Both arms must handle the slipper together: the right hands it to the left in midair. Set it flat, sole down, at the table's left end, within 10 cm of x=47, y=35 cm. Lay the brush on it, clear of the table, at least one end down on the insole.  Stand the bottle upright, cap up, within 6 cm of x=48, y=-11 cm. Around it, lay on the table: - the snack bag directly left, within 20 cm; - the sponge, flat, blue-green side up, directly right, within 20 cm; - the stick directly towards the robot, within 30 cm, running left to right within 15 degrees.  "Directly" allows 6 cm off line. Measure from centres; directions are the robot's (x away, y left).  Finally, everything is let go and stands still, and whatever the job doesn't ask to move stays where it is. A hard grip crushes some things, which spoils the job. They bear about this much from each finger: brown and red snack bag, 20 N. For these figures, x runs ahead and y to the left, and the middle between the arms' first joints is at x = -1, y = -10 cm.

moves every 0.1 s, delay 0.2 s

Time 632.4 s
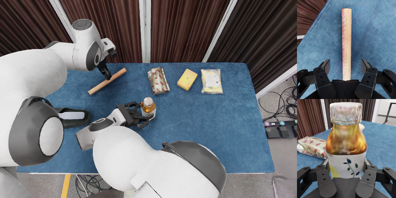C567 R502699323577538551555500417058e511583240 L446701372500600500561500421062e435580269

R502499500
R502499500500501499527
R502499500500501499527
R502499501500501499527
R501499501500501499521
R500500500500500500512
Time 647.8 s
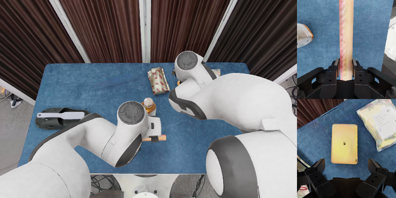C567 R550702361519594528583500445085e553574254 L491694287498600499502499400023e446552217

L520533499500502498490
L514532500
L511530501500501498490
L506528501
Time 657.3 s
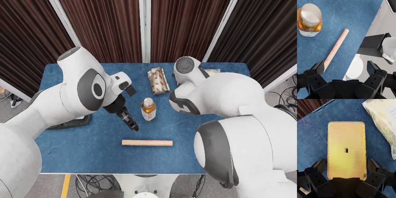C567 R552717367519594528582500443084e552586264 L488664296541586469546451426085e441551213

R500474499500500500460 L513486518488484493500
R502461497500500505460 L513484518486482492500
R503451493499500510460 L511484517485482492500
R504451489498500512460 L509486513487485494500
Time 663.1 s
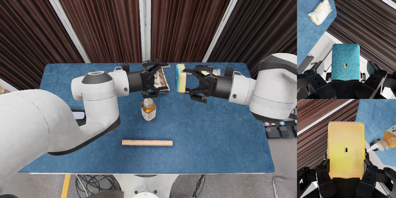C567 R532642329407520531499582443060e570554218 L524647336595520524502419558085e441556235

L515506510503499500500
L513505509503499500500
L512504508503498500500
L512504507503498500500
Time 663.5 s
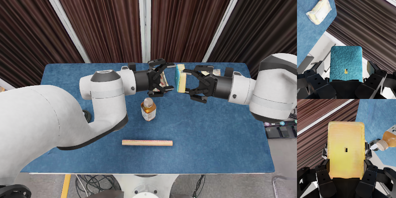C567 R532642329407520531499582443060e571554218 L529648337595520524503419558085e442557238

L512503506503498500500
L513503506
L510503506
L507503505
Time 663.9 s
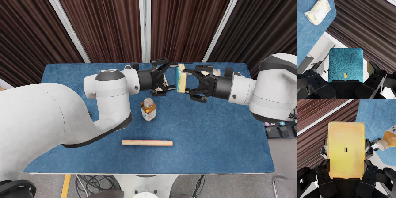C567 R532642329407520531498582443060e571554218 L532649338595520524503418558085e443558240

L505503505
L503502504
L503502504
L503501503502499499460
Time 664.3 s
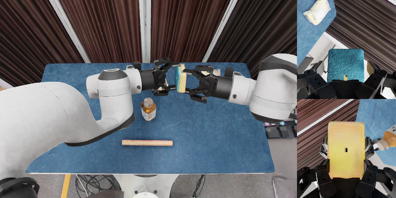C567 R532642329407520531498582443060e571554218 L534649339595520524503418558085e444559241

L502501502502499499460
L501501502501500499460
L499501502501500500460
L499501501500500500460
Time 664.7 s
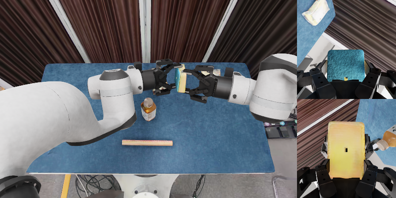C567 R532642329407520531498582443060e571554218 L534649339595520525502418557072e444559241

R498499500 L498501501500500500460
R498499500 L498501501500500500460
R498499500 L498501501500500500460
R498499500 L498501501
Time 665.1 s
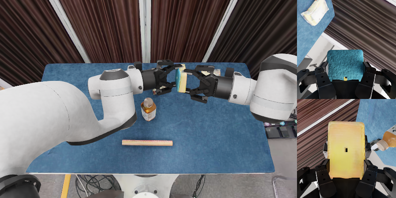C567 R532642329407520532498582443060e571554218 L535649340595519525502417556059e443559242

L498501501
L498502501
L498502500
L498502500
L499502500
L499502500
L499502500
L499502500
L499502500
L499502500
L499502500
R499500499500499500525 L499502500
R499500499500499500525 L499502500
R499500499500499500525 L499502500
R500500500500500500519 L499502500
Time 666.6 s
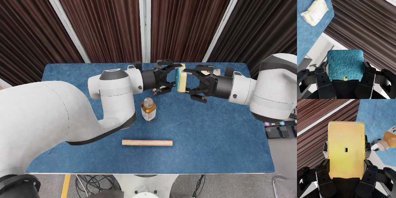C567 R532641330407520531498582443063e571554218 L535649340595519526501417556059e443559242

R503501500500500500510
R505501501 L502497498
R505501501 L502496498
R505501500 L502497498
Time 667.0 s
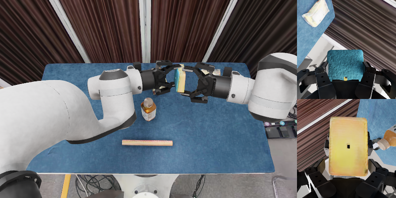C567 R530641329407520530499582443085e571554218 L534650340595519526501417556059e443560242

R504502500 L501497497
R503502500 L501498497
R501501499 L501498497
R501501500 L500498497
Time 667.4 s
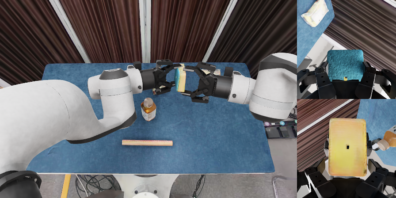C567 R531641330407520531498582443085e571554218 L534650341595519526501417556059e443560242

R512498496 L499498498
R523496493 L499498498
R535492489500499498500 L498498498
R543490487500499495500 L498499498
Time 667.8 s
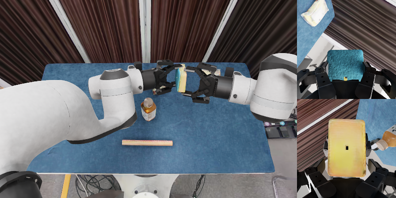C567 R533642329407520531499582443085e572554218 L535650340595519525501417556059e443560242

R545489486500498492500 L498500498
R544491488501497486500 L498501498
R543492490501495481500 L498501498
R533493493500495482500 L498501498
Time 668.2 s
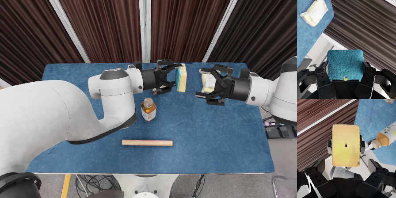C567 R546640326407522530501583444085e572554216 L535649340595519526501417556059e443559242

R534494497501494479500 L502509498501501504490
R536496500501494477500 L505517497502503508490
R527497501500496482500 L505516498502502508490
R522498504500498485500 L512524502504504513490
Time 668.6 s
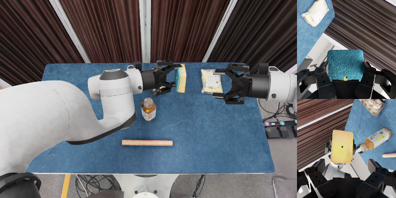C567 R558639324410535527516583446085e570553215 L534650340595519525502417556059e443559242

R516500506499499487500 L518531506506505518490
R515503507499499487500 L524535510508507523490
R515502509500499488500 L529537514509507524490
R515502510500499488500 L530537516509507525490
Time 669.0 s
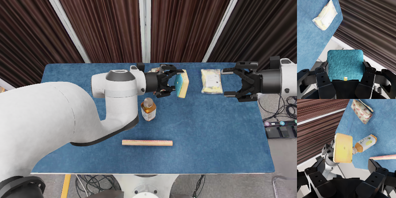C567 R567638324416549522533579449085e570553215 L536656337592533522517416552059e445560242

R515502511500499489500 L530537517509507524490
R515502513500499489500 L527538516509507524490
R514502514501498490500 L525538514509507524490
R513502515501498490500 L520539511509506524490
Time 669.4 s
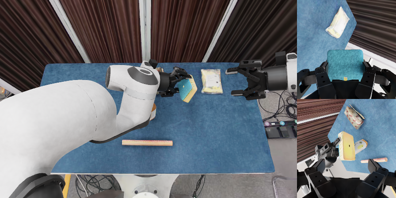C567 R572639325421558520543576450085e570553215 L542664337584551518540419543059e450562245

R512502516501498491500 L516539509509506524490
R512502516501499491500 L511539505509506525490
R512502516501499491500 L507539502509506525490
R513502516501499490500 L502537499509506524490
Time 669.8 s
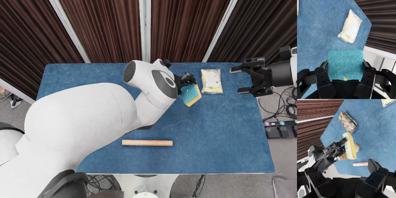C567 R578640327428567518553570453085e573554216 L547675337567572517566431529059e458566248

R513502516501499490500 L498537496509506524490
R514502517501499490500 L494537493510506525490
R514502517501499491500 L491537491510506525490
R514501517501499491500 L490537490510506525490
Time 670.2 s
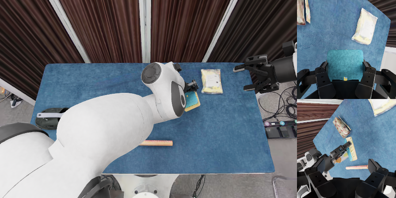C567 R583641329435574517562565456085e576555216 L547685335548586519584449518058e466568246

R515501517501499491500 L490538490510507524490
R515501517501499491500 L490540491511507524490
R515501517501499491500 L491543492511508525490
R513501516501499493500 L494545496510507523490
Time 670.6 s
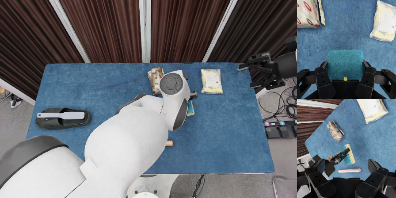C567 R589642332442580516569559458085e579556217 L543694330526594523596472508058e475570240

R510500515501499494500 L498543499509507520490
R506500513501500496500 L500537502507505515490
R505500512501501497500 L503532507505504510490
R503499511501501497500 L505526510504502506490
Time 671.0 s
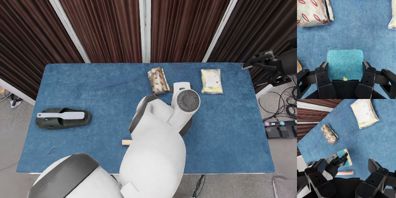C567 R595643334448584515575554460085e582557218 L539705326507595530600493500058e486575234

R503499510501501497500 L506522511503502503490
R501499510501501497500 L507518511503502502490
R500499510501501497500 L509517509503502501490
R500499509 L509517509503502500490
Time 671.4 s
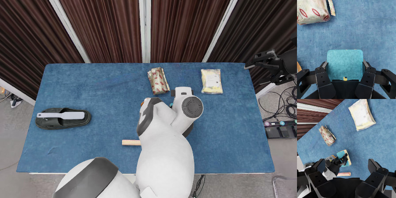C567 R597643335450585515576552461085e584557218 L538711326501595532600500498058e491579233

R500499509 L510518509503501500490
R501499509501501498500 L510519508
R500499509 L510518507
R499499509 L511516507
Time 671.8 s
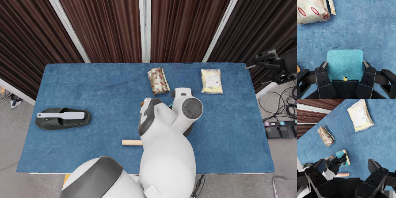C567 R598643335451586515577551462085e584558219 L537713326500595532600501498058e492581234

R497499509 L511513506
R496499509 L512511506
R495499508 L512510506
R495498508 L512510506
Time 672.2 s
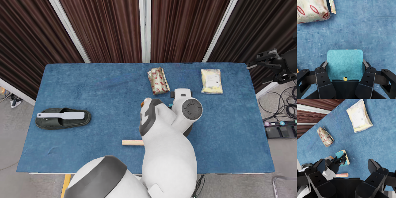C567 R600643335451586515578550462085e585558219 L537715327499594533600501498058e493583234

R496498507 L511510505
R498499504 L510510504
R500500502 L506508504
L503504503
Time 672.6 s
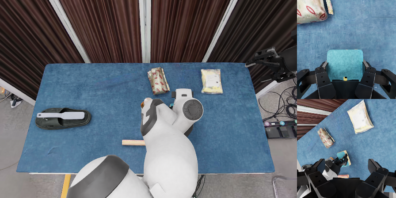C567 R599643337452586516578550462085e585558219 L538716327500594534600501498058e494583234

L501501502
hold
hold
hold
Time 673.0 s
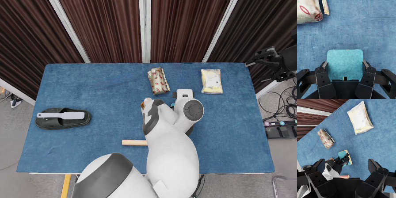C567 R599643337452586516578550461085e585558219 L540718329501594535600500497058e495586235

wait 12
L499500498500501500527
L499500498500501500527
L499500499500501500527
L500499500500501500520
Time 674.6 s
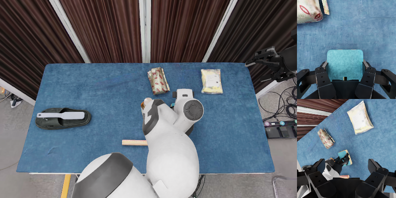C567 R599643337452586516578550462085e585558219 L540718328501594534600500498062e495586235

L501497502500501500510
L502496502
L502496502
L502496502
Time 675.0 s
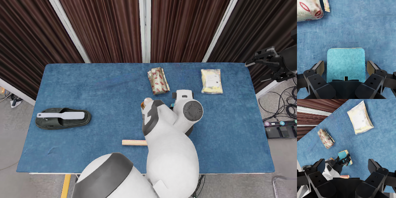C567 R599643337452586516578550462085e585558219 L540719328500594534600501497085e495586235

L502496502
L501496502
L500497502
L500498501
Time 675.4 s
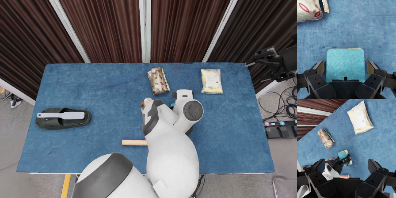C567 R599643337452586516578550462085e585558219 L540718328501594534600500497085e495586235

hold
L499489495
L499478491
L501459490498499500500
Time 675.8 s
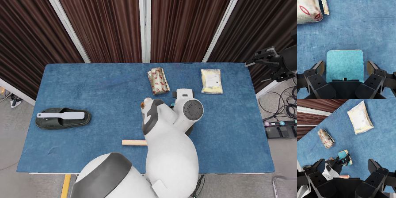C567 R599643337452586516578550462085e585558219 L540718328501594534600500497085e495585235

L501444488497498501500
L503442507493495501500
L503446527491493500500
L498461541490492500500
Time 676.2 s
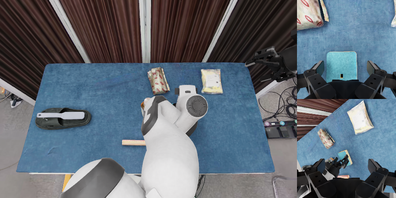C567 R599643337452586516578550462085e585558219 L542707328502594533600499498085e492580233

L494474550491492500500
L493487549491493501500
L498498534493495501500
L496504533493495501500
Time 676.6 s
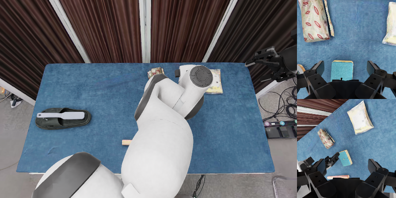C567 R599643337452586516578550462085e585558219 L541692339501597524600498505085e486576236

L492507533492495501500
L486506538491494501500
L488506532493495501500
L482507531494495501500
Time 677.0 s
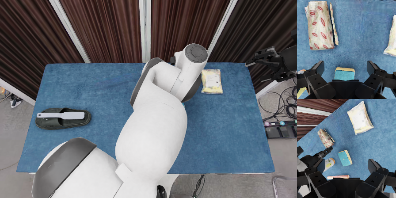C567 R599643337452586516578550461085e585558219 L538689348501599517599498511085e484579243

L478509529493495501500
L472510529492494501500
L479510523494495501500
L478515520494496501500
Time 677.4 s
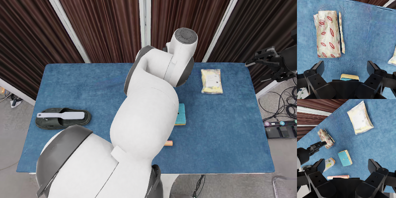C567 R599643337452586516578550462085e585558219 L532688356500599511599498516085e483583250

L480519514495496501500
L481521511495496501500
L482521509495497501500
L485518508496497501500
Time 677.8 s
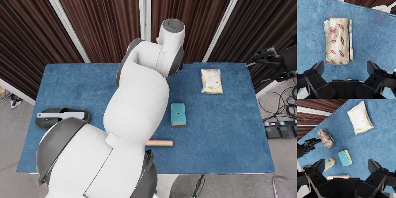C567 R599643337452586516578550462085e585558219 L523689362501600505598498520085e480586255

L491514506497498501500
L496515505
L500516503
L501517502
